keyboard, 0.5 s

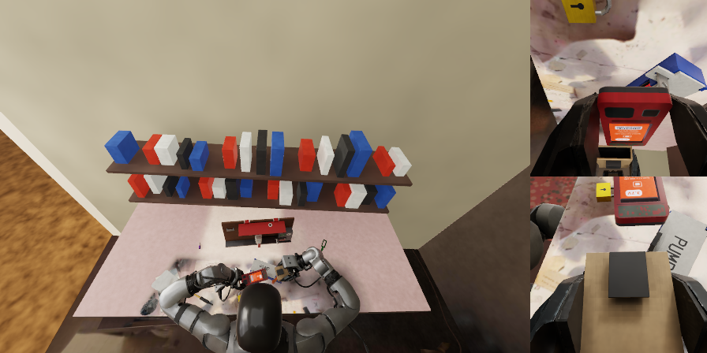R 96 917 305, -73 65 -19, -23 3 97, 54. L -65 933 278, 47 87 12, -28 2 96, 47. Camera 1021, 2 72 70, 100 -3 0

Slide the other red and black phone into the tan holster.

R> d1 r1 w1 x12 L> d8 r1 s3 e1 x12
